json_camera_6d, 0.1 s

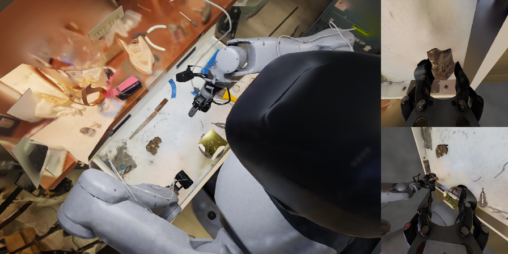R 18 -58 914, -47 64 61, 48 -39 79, 67. L -85 296 1020, 0 18 98, 69 71 -13, 48. Camera 1073, 0 -18 -98
{"right": {"position": [0.018, -0.058, 0.914], "rotation": [-0.738, -0.664, 0.124, 0.481, -0.389, 0.785], "gripper": 0.067}, "left": {"position": [-0.085, 0.296, 1.020], "rotation": [0.721, -0.682, 0.123, 0.693, 0.709, -0.133], "gripper": 0.048}}

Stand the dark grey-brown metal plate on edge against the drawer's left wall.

{"right": {"position": [0.018, -0.058, 0.914], "rotation": [-0.738, -0.664, 0.123, 0.481, -0.389, 0.786], "gripper": 0.068}, "left": {"position": [-0.087, 0.294, 1.021], "rotation": [0.721, -0.682, 0.123, 0.693, 0.709, -0.133], "gripper": 0.005}}
